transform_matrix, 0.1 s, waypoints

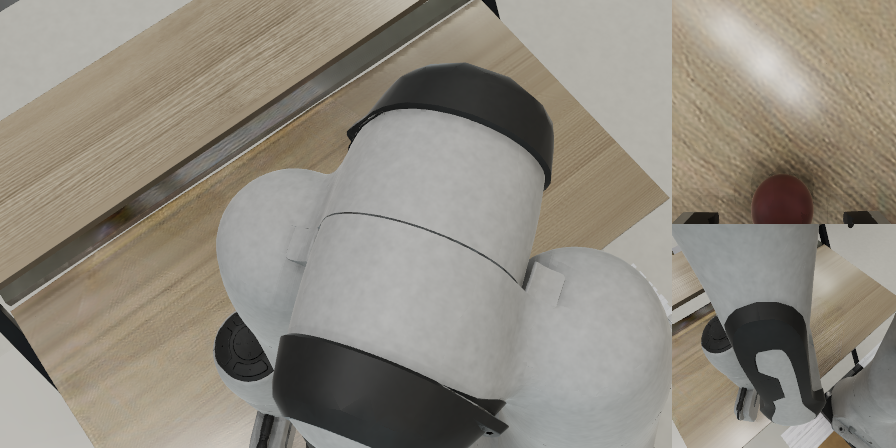R 205 161 33, -8 -7 -99, 64 -77 0, 56. Camera 65 205 1067, 26 -20 -95, -61 -80 0
matrix: 0.761 0.644 -0.081 0.205 0.641 -0.765 -0.066 0.161 -0.104 -0.002 -0.995 0.033; gripper: 0.056

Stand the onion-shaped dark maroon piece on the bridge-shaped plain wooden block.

matrix: 0.760 0.645 -0.080 0.205 0.642 -0.764 -0.064 0.161 -0.102 -0.002 -0.995 0.029; gripper: 0.058
